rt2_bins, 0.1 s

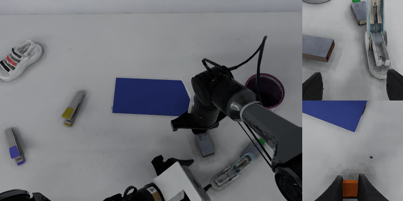R 334 -109 31, -1 0 -100, 29 -96 0, 12. L 218 -92 42, 46 -73 -50, -85 -53 0, 59. Camera 1 8 868, 44 0 -90, -1 -100 0

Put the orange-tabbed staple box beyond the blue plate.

0 127 128 128 128 128 120 232 132 136 128 128 128 126 86
